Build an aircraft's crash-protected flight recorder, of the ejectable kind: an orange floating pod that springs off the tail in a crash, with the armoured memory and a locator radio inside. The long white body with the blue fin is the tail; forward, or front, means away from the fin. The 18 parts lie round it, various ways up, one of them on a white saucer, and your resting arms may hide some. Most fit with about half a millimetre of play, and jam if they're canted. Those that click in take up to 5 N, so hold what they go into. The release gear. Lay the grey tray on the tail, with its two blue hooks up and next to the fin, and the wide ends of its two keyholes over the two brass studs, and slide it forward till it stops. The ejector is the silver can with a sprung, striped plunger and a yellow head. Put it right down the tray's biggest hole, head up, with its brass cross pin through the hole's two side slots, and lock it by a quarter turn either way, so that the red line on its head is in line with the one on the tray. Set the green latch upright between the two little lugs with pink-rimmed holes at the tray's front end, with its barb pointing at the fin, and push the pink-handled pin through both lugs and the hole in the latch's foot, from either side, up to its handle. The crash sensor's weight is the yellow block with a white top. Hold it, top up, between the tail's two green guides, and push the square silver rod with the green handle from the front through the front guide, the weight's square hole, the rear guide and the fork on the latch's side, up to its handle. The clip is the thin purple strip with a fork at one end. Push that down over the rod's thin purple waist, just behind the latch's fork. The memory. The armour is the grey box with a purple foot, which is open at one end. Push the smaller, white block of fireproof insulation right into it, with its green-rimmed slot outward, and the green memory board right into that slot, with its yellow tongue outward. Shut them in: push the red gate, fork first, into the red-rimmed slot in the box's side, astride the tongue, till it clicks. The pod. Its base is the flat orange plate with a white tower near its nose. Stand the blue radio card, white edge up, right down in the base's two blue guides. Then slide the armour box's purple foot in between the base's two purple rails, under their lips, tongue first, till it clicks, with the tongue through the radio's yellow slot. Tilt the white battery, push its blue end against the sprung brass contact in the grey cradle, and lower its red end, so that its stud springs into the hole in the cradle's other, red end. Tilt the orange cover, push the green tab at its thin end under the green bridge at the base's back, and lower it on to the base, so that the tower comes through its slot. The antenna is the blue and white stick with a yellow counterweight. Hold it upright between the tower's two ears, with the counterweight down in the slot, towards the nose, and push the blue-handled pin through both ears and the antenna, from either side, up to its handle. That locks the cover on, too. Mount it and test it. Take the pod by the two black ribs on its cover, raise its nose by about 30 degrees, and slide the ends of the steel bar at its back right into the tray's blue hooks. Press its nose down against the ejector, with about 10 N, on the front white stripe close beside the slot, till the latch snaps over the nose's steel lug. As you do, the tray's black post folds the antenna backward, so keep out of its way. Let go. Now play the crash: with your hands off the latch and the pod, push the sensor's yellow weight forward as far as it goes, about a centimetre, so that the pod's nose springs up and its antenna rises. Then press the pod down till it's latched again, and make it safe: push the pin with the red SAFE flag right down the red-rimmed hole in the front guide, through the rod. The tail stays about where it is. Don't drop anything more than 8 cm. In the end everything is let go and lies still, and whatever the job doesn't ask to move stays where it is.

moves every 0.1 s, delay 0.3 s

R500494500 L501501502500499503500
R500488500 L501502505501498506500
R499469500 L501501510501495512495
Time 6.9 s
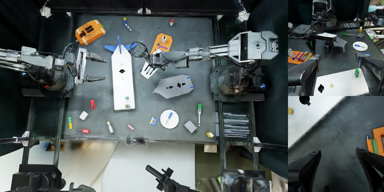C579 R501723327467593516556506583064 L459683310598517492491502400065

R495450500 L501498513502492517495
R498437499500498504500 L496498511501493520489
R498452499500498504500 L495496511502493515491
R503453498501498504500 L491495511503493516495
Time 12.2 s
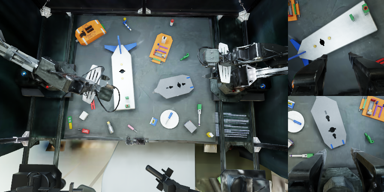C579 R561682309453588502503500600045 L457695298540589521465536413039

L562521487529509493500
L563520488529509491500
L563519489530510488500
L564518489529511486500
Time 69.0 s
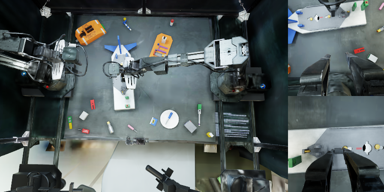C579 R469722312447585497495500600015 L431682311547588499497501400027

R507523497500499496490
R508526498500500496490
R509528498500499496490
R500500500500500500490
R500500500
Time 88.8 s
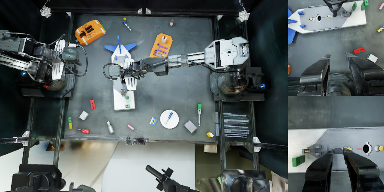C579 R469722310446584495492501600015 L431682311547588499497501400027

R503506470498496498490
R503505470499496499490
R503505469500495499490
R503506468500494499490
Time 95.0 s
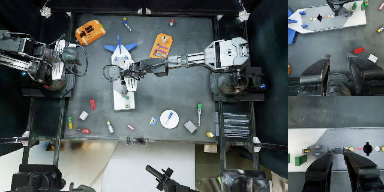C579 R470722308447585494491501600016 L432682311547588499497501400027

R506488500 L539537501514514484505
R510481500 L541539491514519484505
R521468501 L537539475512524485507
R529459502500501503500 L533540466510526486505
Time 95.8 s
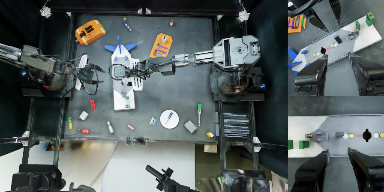C579 R480718308451587494491501600033 L453702306573568497470529409037

R541478504500503501500 L498525459497520496500
R542480503500503500500 L494522459493516497500
R552479503500504499500 L490526452490520498500
R562473503500504500500 L484529442488525499500
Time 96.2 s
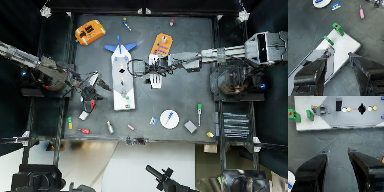C579 R500707308450587496494501600033 L457715287573562470441533426038

R564473502500503500500 L480527440485526500500
R565475501500503500500 L481522445485524500500
R565477501500503499500 L486515451484521500500
R565478500500503498500 L493506466488514499500
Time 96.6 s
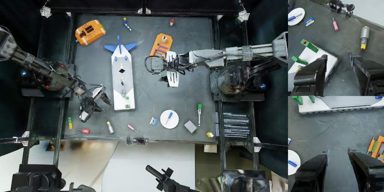C579 R519699309451587497497501600033 L454725270563556446425527440038

R565479500500503498500 L498500479492508499500
R561481499500502498500 L500497490495503499500
R556484498 L500496496
R538491498 L500495498
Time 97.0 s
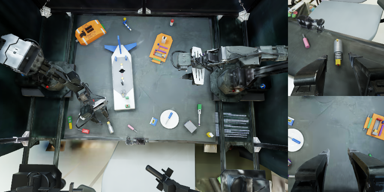C579 R542690309451587499501501600033 L449731255548546425412518455038

R523497499500501497500 L500495499
R509501500500501497500 L500495499
R502503500 L500495499
R498503499 L500496499
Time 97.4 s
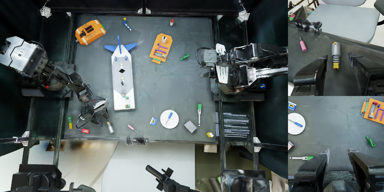C579 R560683309451587500502501600033 L449731253546545423412517456038

R497503499 L500496499
R497503499 L500495499
R497503500 L499495499
R497503500 L499495499
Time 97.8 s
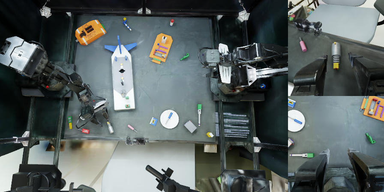C579 R562683309452588500502501600033 L449731253546545423412517456038

R498502500 L500495499
R498502500 L500495499
R498502500 L500495500
R498502500 L500495500
R498502500 L500495500
R498502500 L500495499
R498502500 L500495500
R498501500 L500495500
R498501500 L500495500
R498501500 L500495500
R498501500 L500495500
R498501500 L500496500
R498501500 L500496500
R498501500 L500498500
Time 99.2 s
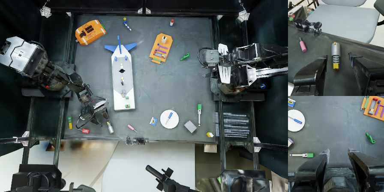C579 R562683309453588500502501600033 L449731253546544423412517456038

hold
hold
hold
hold
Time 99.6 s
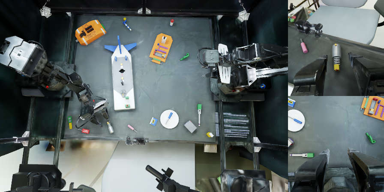C579 R562683309453588500502501600033 L449730253547543423412517456038

hold
hold
hold
hold
hold
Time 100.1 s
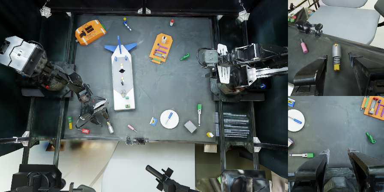C579 R561684309454589500502501600033 L449730253547543423412517456038

hold
L501499503500500503500
L502499505499500506500
L505500513499501512493
L509499519500501516493
L508499522504503516493
L504499521508505514500
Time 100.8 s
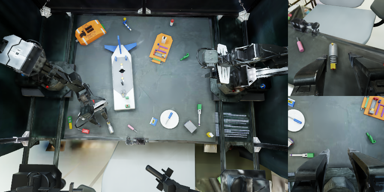C579 R561684309454589500502501600033 L447731253542546422410510457037

L503499515508504508500
L504499510507503503500
L506499506504501500500
L508498504
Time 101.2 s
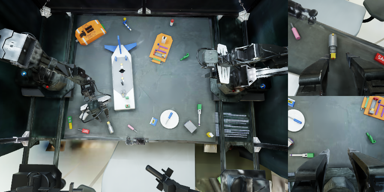C579 R561684309454589500502501600033 L447731259528556422409491460030

L508498503
L509498503
L509498503
L508498503
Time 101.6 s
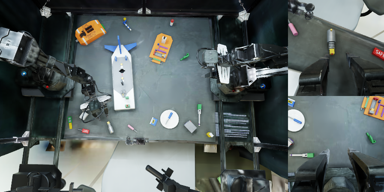C579 R561684309454589500502501600033 L446731260524560424408490463029

L509498503
L509498503
L509498503
L508498503
L509498503
L506498503
L506498502
L506499502
L506499502
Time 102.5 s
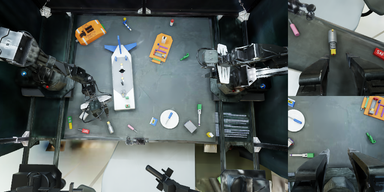C579 R561684309454589500502501600033 L447730261525560424408491463029

L505499502
L505499502
L505499502
L505499502
L505499502
L505499502
L504500502
L503500501
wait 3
L501503499
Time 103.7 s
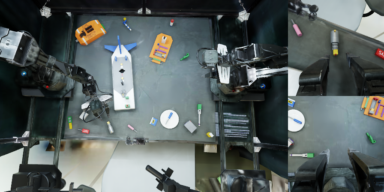C579 R561684309454589500502501600033 L448730261526560425408492462029

L502506497500500499500
L502513494
L501516490501501498500
L499516489
L498514489
L498512491501501499500
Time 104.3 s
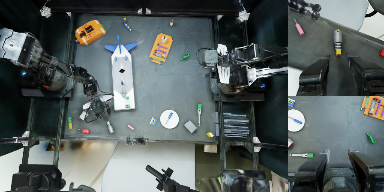C579 R561684309454589500502501600033 L450733261528560425409493460029

L498510493
L498510493
L498509493
L497507493500502499500
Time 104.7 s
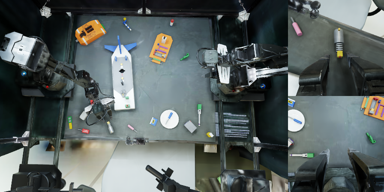C579 R561684309454589500502501600033 L451737258530560426408495460029

L497505493
L497505493
L496504495
L496502495
